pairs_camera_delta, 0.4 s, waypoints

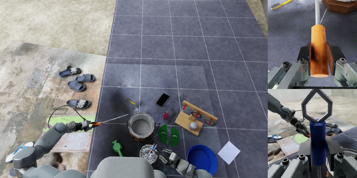R 120 359 918, -81 -40 42, 56 -72 40, 20. L -311 301 1287, 78 2 63, 32 85 -43, 22. Camera 1434, -1 -49 -87

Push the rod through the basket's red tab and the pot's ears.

R: position x=+9 y=-62 z=-57 rotation rx=+1.4 ry=-1.2 rz=+0.1 grip=-20 | L: position x=-40 y=-27 z=-38 rotation rx=+3.2 ry=+7.0 rz=+14.0 grip=-22
